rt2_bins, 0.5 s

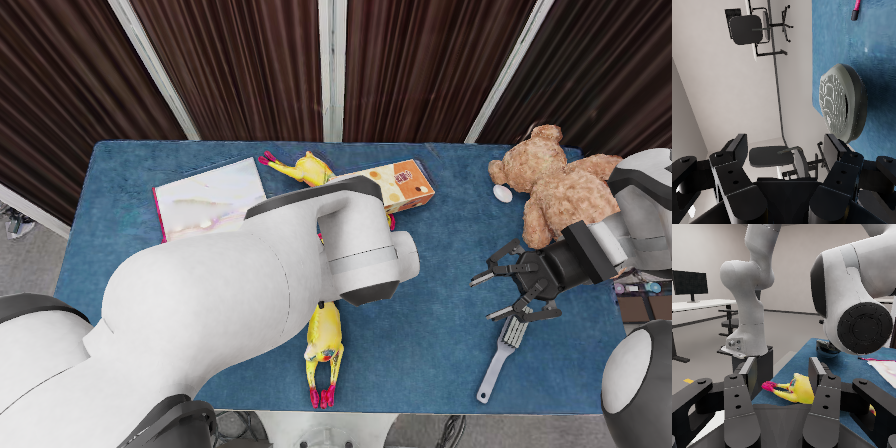R 383 -243 226, -42 91 -5, 91 42 1, 47. L 365 191 182, -24 95 -20, -8 -22 -97, 68. Camera 232 -6 890, 37 1 -93, 5 -100 0

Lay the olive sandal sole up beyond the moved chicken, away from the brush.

1 128 128 128 128 128 128 113 128 128 128 128 128 128 51
